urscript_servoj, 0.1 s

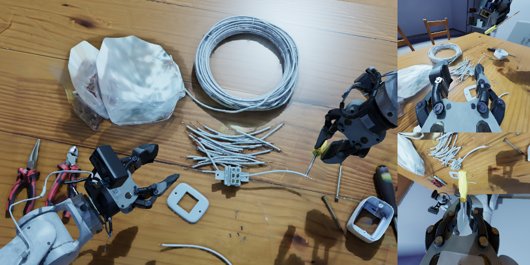R joints 27 -70 -58 -54 90 35 74, 480 -154 223, -26 48 -84, -56 -78 -27, 13. L joints 92 -54 -68 -102 62 -20 11, 419 122 175, 70 -71 -4, -71 -70 6, 54. Camera 188 19 1029, 33 6 -94, 16 -99 0
servoj([0.4702, -1.2248, -1.0097, -0.9503, 1.5629, 0.6048, 1.2833]) # right
rq_move(227) # right
servoj([1.6030, -0.9412, -1.1824, -1.7848, 1.0794, -0.3514, 0.1865]) # left
rq_move(140) # left

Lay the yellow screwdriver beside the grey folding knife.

servoj([0.4828, -1.1808, -0.9705, -0.9948, 1.6451, 0.6513, 1.2997]) # right
rq_move(255) # right
servoj([1.5137, -0.9900, -1.1290, -1.6700, 1.1839, -0.4361, 0.3816]) # left
rq_move(139) # left
